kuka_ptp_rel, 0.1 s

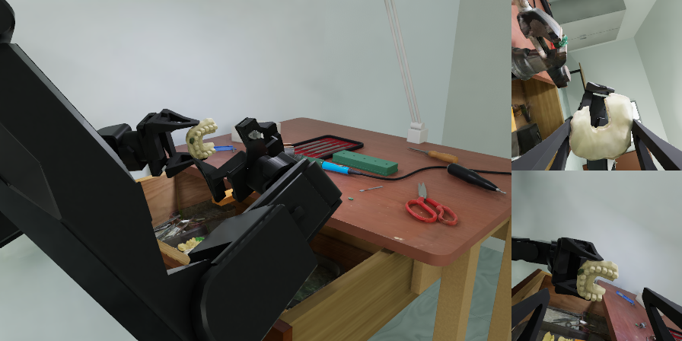R joints -30 23 20 -78 12 65 -52, 437 -74 126, 0 97 26, 89 -12 44, 99. L joints 8 11 -1 100 81 3 -58, 441 -3 120, 52 -84 15, -24 3 97, 63. Camera -75 -667 352, 67 67 -33, 71 -71 0

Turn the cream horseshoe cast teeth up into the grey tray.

R: PTP_REL {A1 0.01, A2 0.01, A3 -0.06, A4 -0.07, A5 -0.04, A6 0.03, A7 0.05}
R: GRIP(99.0)
L: PTP_REL {A1 -0.10, A2 -0.29, A3 -0.30, A4 0.15, A5 0.26, A6 -0.08, A7 0.13}
L: GRIP(22.4)
